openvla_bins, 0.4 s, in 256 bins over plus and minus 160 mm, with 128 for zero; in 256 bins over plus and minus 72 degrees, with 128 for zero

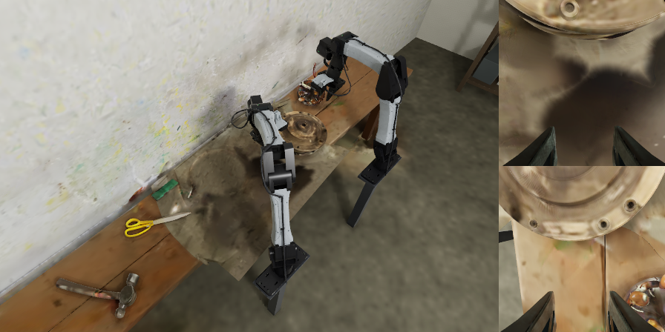R 316 -296 1482, -19 72 67, -69 -58 43, 37. L 77 -82 1391, 24 39 89, 68 58 -44, 41. Camera 1182, 0 -60 -80

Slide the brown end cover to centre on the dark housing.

done
